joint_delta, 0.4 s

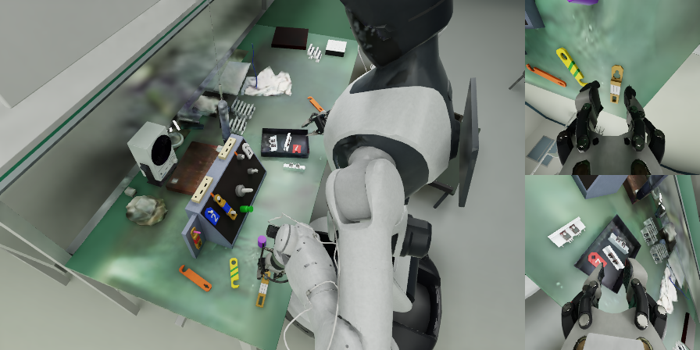R joints -37 14 -21 -131 -76 22 -3, 260 -289 128, 71 41 -57, 70 -46 55, 35. L joints 123 -23 -71 -136 87 -13 -63, 170 319 53, 28 12 -95, -93 -24 -30, 40. Camera 48 628 995, 26 -56 -79, -91 -41 0

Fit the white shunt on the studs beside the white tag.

R500500500500500500500501 L402479512537381379403501
